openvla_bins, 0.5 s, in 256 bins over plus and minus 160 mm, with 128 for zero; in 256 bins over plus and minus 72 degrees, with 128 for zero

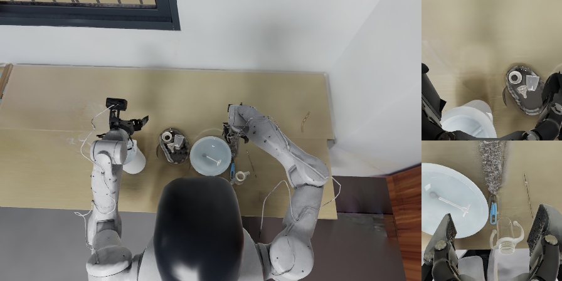R 116 -14 1198, -1 31 95, 100 6 -1, 90. L -322 -99 1050, 5 -56 83, 100 6 -1, 120. Camera 1273, 0 -34 -94

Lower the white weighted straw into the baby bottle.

117 140 131 115 130 143 165 128 128 128 128 128 128 255
